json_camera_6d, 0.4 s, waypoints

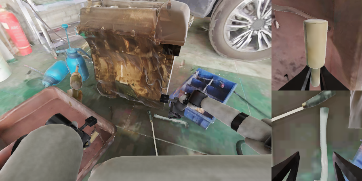R 201 133 775, -32 58 75, 32 -69 66, 52. L -236 263 657, 23 64 73, 80 30 -52, 13. Base. Camera 746, -2 -71 -71
{"right": {"position": [0.201, 0.133, 0.775], "rotation": [-0.894, -0.446, -0.036, 0.315, -0.686, 0.656], "gripper": 0.052}, "left": {"position": [-0.236, 0.263, 0.657], "rotation": [0.552, -0.708, 0.440, 0.801, 0.303, -0.517], "gripper": 0.013}, "base": [0.000, 0.000, 0.000]}

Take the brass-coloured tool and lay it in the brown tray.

{"right": {"position": [0.211, 0.134, 0.786], "rotation": [-0.916, -0.401, 0.006, 0.311, -0.703, 0.640], "gripper": 0.053}, "left": {"position": [-0.248, 0.271, 0.661], "rotation": [0.549, -0.677, 0.490, 0.819, 0.319, -0.477], "gripper": 0.000}, "base": [0.000, 0.000, 0.000]}
